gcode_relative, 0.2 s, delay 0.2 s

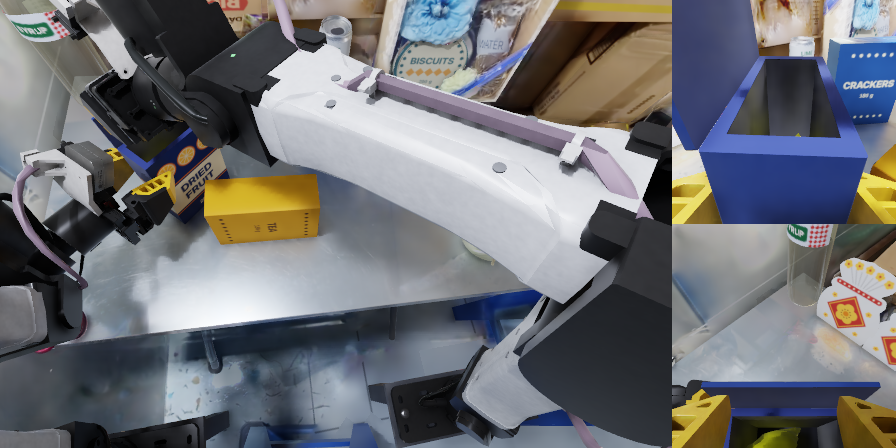R 388 142 235, 59 59 -55, 71 -71 0, 54. L 355 162 128, 74 -67 -8, -67 -74 0, 49. Camera 59 -8 551, 40 -15 -91, -16 -98 9

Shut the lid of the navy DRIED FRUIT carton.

T1 G91 G1 X2.2 Y2.9 Z0.4 A-1.3 B1.1 C-0.3 S45.7
T2 G91 G1 X0.0 Y0.0 Z0.0 A0.0 B0.0 C0.0 S39.3
